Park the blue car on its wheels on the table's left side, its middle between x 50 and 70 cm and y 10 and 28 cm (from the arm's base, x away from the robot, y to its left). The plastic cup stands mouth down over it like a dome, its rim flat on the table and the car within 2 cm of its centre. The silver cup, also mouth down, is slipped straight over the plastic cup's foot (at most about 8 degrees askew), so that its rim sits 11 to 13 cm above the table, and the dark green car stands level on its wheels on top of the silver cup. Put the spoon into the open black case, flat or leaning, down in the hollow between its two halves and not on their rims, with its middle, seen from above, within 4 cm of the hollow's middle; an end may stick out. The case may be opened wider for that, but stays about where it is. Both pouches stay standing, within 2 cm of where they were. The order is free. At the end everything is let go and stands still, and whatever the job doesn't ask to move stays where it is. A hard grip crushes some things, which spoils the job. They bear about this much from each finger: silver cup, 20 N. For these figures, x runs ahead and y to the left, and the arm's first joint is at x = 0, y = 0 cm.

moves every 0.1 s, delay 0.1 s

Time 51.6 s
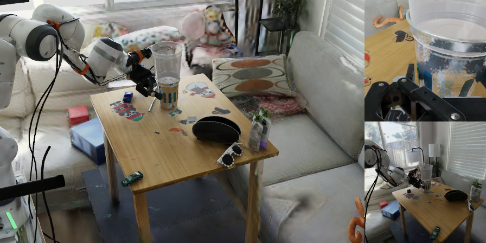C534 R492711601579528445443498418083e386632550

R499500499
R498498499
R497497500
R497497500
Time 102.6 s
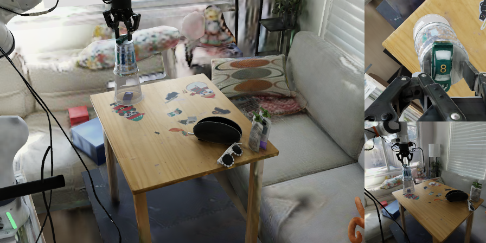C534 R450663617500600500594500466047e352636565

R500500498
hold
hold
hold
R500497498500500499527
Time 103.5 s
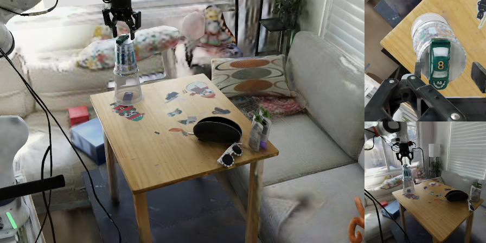C534 R450661616502600500594498466075e352636564

R485461487
R478460481
R473462477502500503500
R474470479502499503500
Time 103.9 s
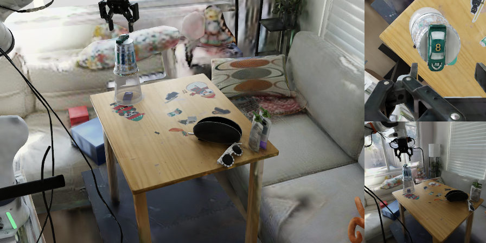C534 R447652612504600499594496466075e351634562

R476479484502499504500
R483490491501499504500
R489498495501499504500
R492501497500499504500
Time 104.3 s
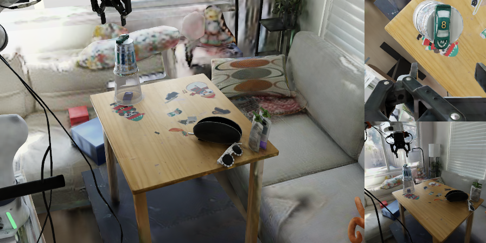C534 R443646608504600500594496466075e349631559

R493501498500500504500
R494499498500500504500
R494499499500500504500
R494498499501500503500
R494498499501499503500
R494498499501499503500
R494498499501499503500
R494498500501500503500
R494498500501500503500
R494498500501500503500
R494498500501500503500
R494498500501500503500
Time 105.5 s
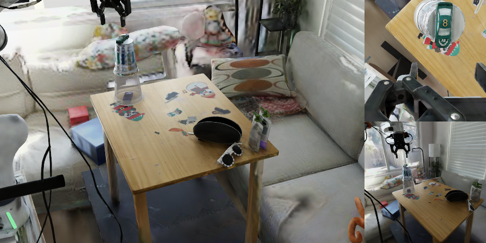C534 R443647608503600500594497466075e348631559

R495498500
R497498500
R498498501
R499499501
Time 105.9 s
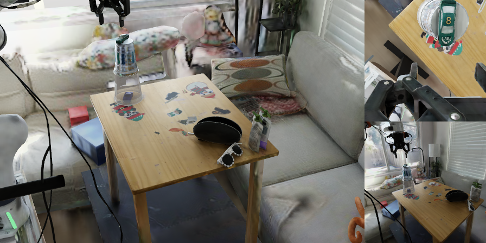C534 R442646607501600501594499467075e348631558

R499499502
R499500502
R499500502
R499500502
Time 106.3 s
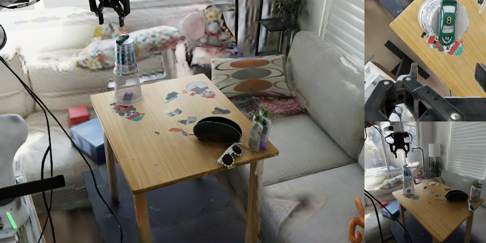C534 R442646607501600501594499467075e348630558

done
